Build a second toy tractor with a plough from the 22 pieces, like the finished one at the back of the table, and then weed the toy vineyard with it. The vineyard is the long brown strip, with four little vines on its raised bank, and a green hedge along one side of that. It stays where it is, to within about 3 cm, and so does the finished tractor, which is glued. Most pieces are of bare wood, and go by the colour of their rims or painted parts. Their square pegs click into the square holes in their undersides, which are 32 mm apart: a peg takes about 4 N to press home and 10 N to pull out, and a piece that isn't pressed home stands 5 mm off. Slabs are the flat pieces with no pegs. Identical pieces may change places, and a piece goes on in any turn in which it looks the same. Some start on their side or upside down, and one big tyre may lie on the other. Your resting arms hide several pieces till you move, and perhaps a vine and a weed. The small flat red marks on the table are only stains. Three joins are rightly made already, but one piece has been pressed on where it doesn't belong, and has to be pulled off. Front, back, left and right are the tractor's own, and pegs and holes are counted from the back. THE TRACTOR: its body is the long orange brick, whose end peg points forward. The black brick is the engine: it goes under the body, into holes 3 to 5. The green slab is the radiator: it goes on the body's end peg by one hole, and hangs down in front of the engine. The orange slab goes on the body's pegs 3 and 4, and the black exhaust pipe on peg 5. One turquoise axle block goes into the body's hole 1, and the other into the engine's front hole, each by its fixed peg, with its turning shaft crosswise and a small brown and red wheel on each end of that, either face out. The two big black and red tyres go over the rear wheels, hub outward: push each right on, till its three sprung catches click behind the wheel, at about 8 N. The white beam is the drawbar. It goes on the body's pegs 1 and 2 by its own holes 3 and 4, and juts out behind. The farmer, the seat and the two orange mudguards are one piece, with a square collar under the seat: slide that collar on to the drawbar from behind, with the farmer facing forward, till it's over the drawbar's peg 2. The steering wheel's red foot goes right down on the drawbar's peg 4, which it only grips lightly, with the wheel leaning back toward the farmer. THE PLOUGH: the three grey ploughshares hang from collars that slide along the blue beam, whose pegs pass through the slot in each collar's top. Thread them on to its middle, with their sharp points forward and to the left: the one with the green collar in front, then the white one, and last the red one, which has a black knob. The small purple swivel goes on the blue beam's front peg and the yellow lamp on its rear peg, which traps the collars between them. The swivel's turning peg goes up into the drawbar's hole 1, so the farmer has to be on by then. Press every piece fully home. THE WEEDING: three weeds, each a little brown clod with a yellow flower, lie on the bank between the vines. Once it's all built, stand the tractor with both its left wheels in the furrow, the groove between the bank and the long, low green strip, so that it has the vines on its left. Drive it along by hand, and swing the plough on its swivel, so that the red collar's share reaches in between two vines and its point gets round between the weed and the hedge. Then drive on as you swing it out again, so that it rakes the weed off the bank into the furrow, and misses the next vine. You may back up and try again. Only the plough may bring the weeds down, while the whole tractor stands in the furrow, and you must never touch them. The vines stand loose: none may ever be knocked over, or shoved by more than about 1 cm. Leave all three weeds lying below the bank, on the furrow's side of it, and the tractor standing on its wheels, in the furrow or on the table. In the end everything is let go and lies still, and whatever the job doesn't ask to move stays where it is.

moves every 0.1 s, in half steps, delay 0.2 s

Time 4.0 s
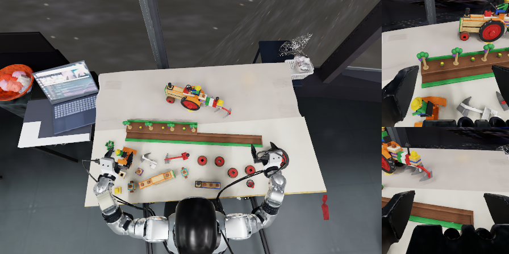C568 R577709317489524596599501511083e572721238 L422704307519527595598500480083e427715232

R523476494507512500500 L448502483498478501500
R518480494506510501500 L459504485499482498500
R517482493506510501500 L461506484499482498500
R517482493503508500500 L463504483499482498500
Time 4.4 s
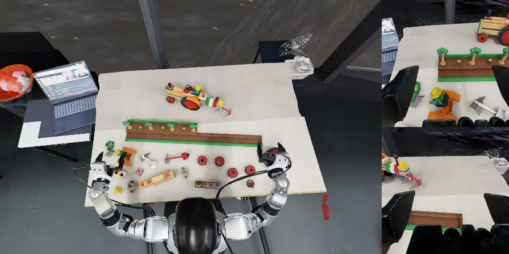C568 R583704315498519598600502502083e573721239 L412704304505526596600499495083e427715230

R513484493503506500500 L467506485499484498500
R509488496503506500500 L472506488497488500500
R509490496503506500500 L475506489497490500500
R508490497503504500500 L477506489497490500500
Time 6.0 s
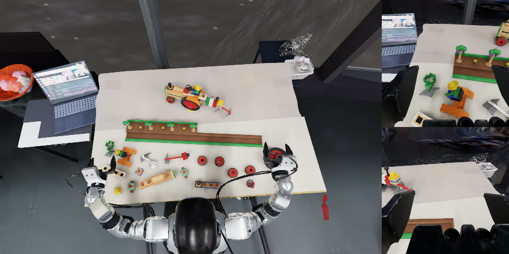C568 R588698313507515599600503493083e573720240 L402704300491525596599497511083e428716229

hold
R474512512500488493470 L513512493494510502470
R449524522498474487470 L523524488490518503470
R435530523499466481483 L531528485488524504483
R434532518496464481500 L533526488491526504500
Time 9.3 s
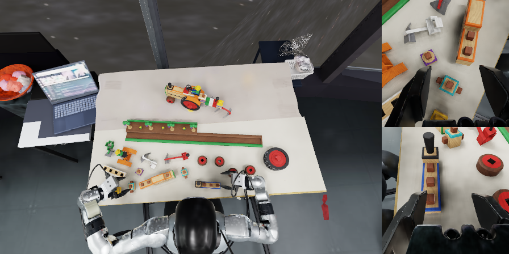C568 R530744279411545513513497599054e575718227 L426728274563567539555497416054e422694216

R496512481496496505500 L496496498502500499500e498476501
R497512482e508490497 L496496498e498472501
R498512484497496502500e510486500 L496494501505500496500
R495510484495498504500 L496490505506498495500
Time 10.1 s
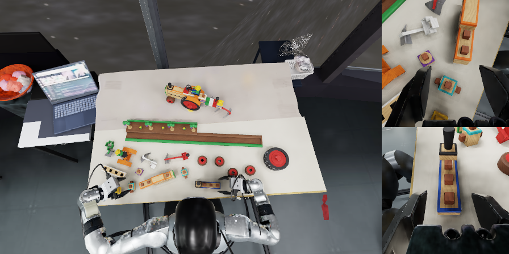C568 R528748273409542505506501600054e576717226 L426728273565567536551497414054e422690217

L492490506506496498500
L494492505504496499500
L494494505
L497494502
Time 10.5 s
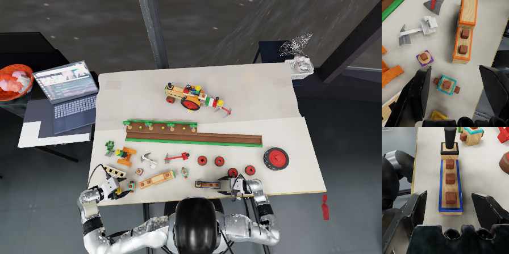C568 R528749273409541505506501600054e576717226 L426728273565567536551497414054e422689217

L498498501
hold
hold
hold
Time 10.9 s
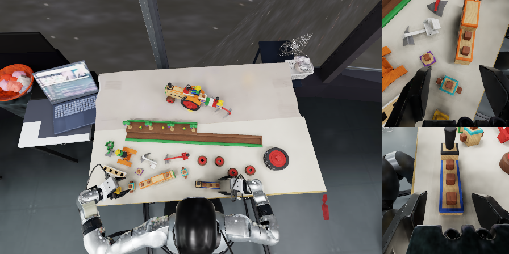C568 R528749273409541505506501600054e575717225 L426727273564567538552498414054e422689217

R481510501
R464518501
R466518500
R467514499
R468514501
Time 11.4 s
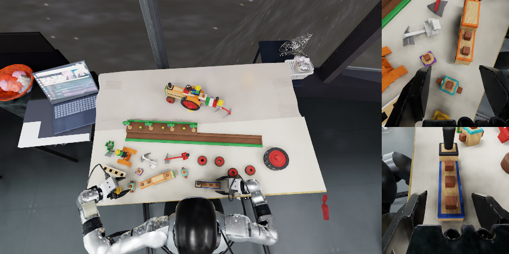C568 R525750273409541506508502600054e574719226 L426727273564567538552498414054e422689217

R466512500
R472512498
R482508499
R484506499
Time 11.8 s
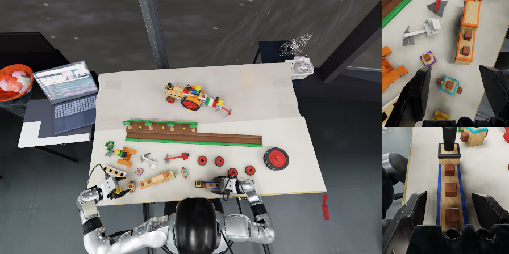C568 R520753273409541506508502600054e572721226 L426727274564567538552499414054e422689217

R483506500
R480506500
R480506500
R482506499
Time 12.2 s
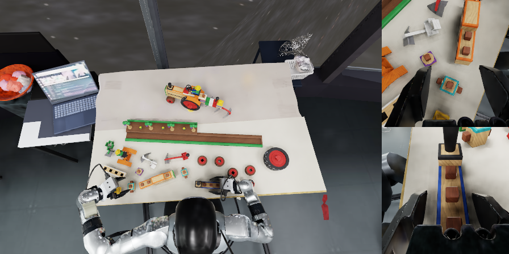C568 R518754274409541506507502600054e571722227 L426727274564567538552499414054e422689217

R486502498500498500464
R492500499500498500464
R493498500500498500478
R494498499500496500487
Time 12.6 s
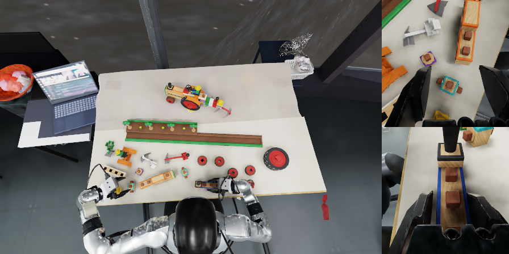C568 R516755274409541506508502600035e570723227 L426727274564567538552499414054e422689217

R493498497500496500487
R493498497501498502487
R496498498
hold
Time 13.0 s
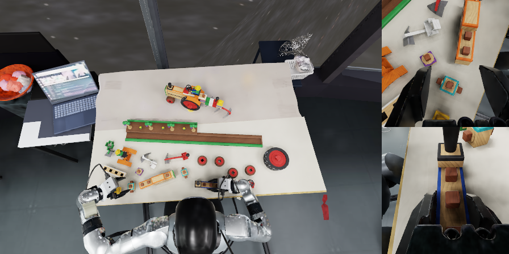C568 R516755274409542506507502600031e570723227 L426727273564567538552498414054e422689217

hold
hold
hold
L521498519502504496500
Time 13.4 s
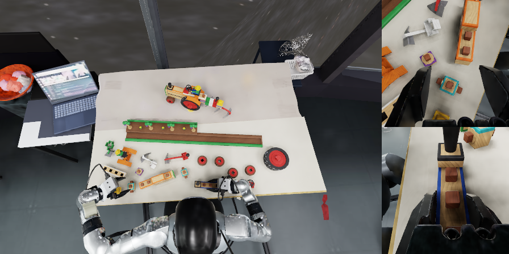C568 R515755273409541505507502600031e570723227 L426727273564567538552498414054e422688218

L542496541504506492500
L557494555505508489500
L565500549503510490500
L571504540503512490500
L573508536501514492500
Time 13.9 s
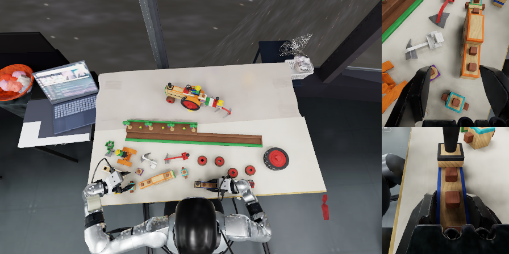C568 R515755273409541505507502600031e570723227 L432727281568564537549499413054e421687222

L577510528501516492500e499478540
L580514518500516493500
L581514513500516493500
L583514509503516493500
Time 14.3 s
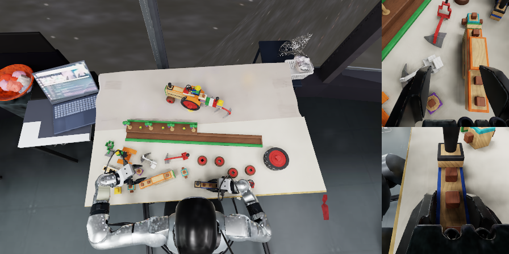C568 R515755273409541505507502600031e570723227 L445728287573561531540499408054e421685229

L580520498500516493500
L577532486494514495500
L574538479493518500500
L575532478495520504500
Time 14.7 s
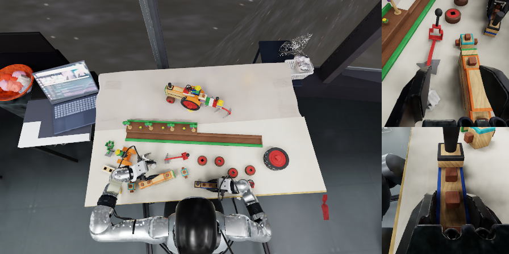C568 R515755273409541505507502600031e570723227 L460728290579556526530501405054e421685234

L560522481500516503500
L559522479500516503500
L566522475500518500500
L571518476503520500500
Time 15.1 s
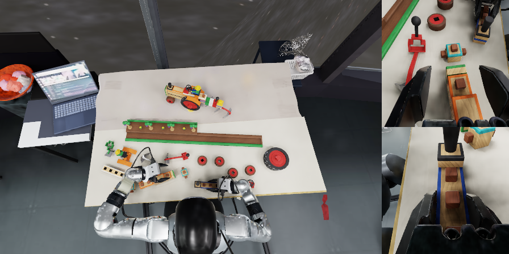C568 R515755273409541505507502600031e570723227 L472733287582555516521498402054e421693236

L568522468500520503500
L563524467501520504500
L558522468501518504500
L541518475502514503500
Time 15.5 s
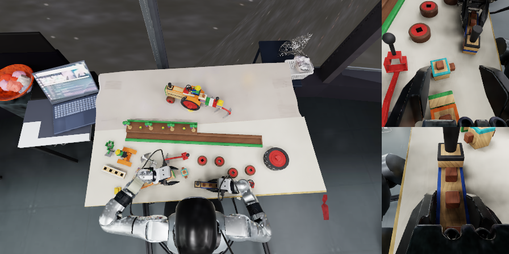C568 R515755273409541505507502600031e570723227 L484736283584554508511497401054e422699240

L531516478502512506500
L526516481502510506500
L524514482504510505500
L519514486504510505500
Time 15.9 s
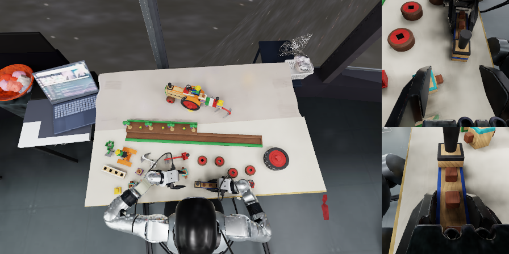C568 R515755273409541505507502600031e570723227 L491740278583556501504496400054e424704242

L516510488504508505500
L516508491504508505500
L515506489502508503500
L516506491504508502500
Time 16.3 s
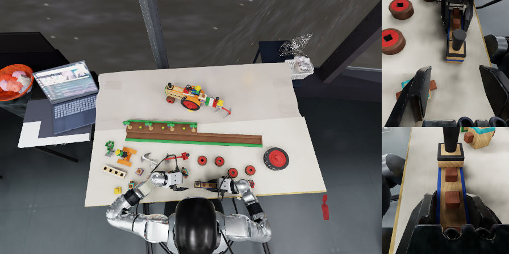C568 R515755273409541505507502600031e570723227 L494743276582558498500496400054e425706244

L515506489504506502500
L513502493504506502500
L508498497504504502500
L504496499506504501500
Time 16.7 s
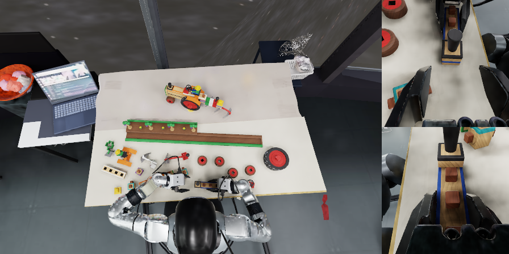C568 R515755273409541505507502600031e570723227 L496744274581559496498496400054e425707244

L504496499504504499500
L504496499
L504496499
L504496499
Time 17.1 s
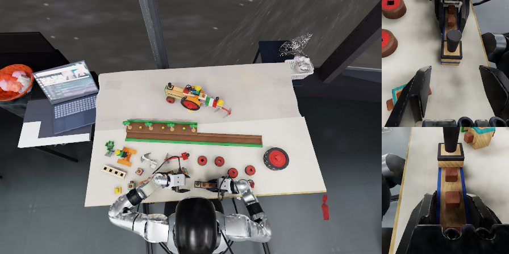C568 R515755273409541505507502600031e570723227 L496744274580559496498496400054e426708245

L504496499
hold
hold
hold
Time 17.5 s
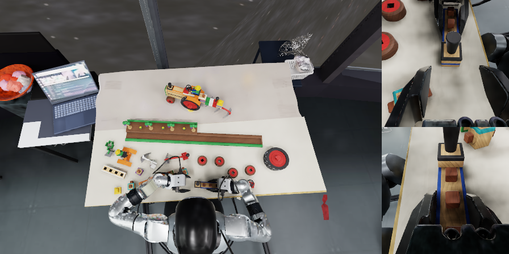C568 R515755273409541505507502600031e570723227 L497744274581559496497498400054e426708245

L517512500
L530522498
L526524498
L517526500
L516524501500500503500
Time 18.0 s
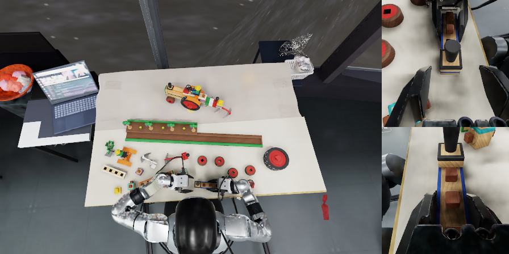C568 R515755273409541505507502600031e570723227 L501745273581558495495498400054e428711246

L517522500
L513520501
L507514500
L506512501
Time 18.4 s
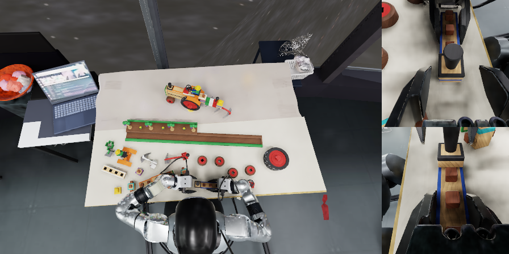C568 R515755273409541505507502600031e570723227 L504749273581558495495498400054e430714248

L508512501
L511512502
L510514500
L507510500
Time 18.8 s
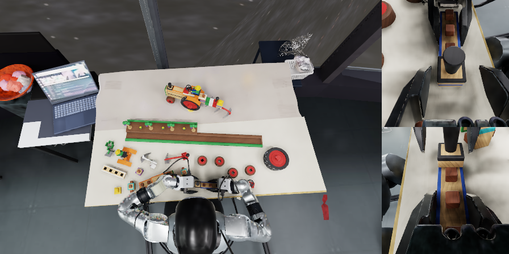C568 R515755273409541505507502600031e570723227 L506750273581558494495498400054e432716249

L503508500500500500463
L498504501500500500463
L498502501500500500477
L499502496498500501488
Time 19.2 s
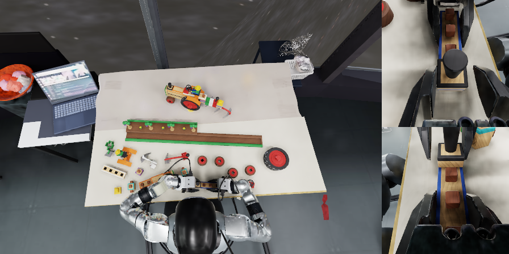C568 R515755273409541505506502600031e570723227 L507752273581559495495499400035e433717249

L499502496498500501488
L499502496498500501488
L499502496
L499502496
hold
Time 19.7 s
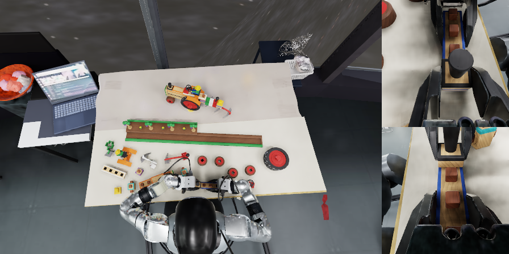C568 R515755273409541505506502600031e570723227 L507752274581559496496499400030e433717249

hold
R508516497494502492490 L506494498502502496490
R513528493489502488490 L510486500503504493490
R519536491487504485490 L514480499505506489490
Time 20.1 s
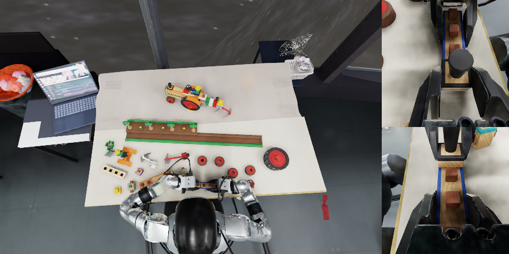C568 R515755273409541505506502600031e570723227 L507752274581559496496499400030e433717249

R520534490488502487490 L514478499505506489490
R520538490487504485490 L520472500506506488490
R522542489485504483490 L523466501508506484490
R523544488484504482490 L526462501510508483490
